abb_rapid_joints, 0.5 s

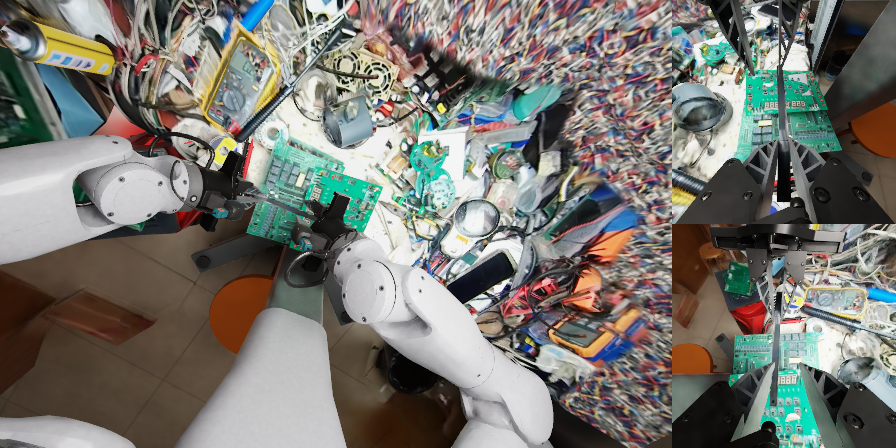R joints 120 55 -155 -120 5 59 44, 242 76 179, 0 54 -84, 100 1 1, 28. L joints -26 -23 77 -119 -40 -2 -23, 225 166 146, -2 -58 -82, -100 3 0, 12. Camera 414 100 770, -27 -15 -95, 42 -91 2
T_ROB_R: MoveAbsJ [119.6,55.4,-154.6,-120.0,4.8,59.2,44.4], vmax, fine, tool0;
T_ROB_R: g_MoveTo 28.4;
T_ROB_L: MoveAbsJ [-26.0,-22.9,76.6,-119.2,-39.6,-1.7,-23.1], vmax, fine, tool0;
T_ROB_L: g_MoveTo 11.9;

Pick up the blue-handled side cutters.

T_ROB_R: MoveAbsJ [96.6,33.0,-137.9,-135.1,15.7,55.0,29.2], vmax, fine, tool0;
T_ROB_R: g_MoveTo 27.8;
T_ROB_L: MoveAbsJ [-50.2,-17.8,101.2,-114.5,-5.8,-26.0,-40.9], vmax, fine, tool0;
T_ROB_L: g_MoveTo 0.0;
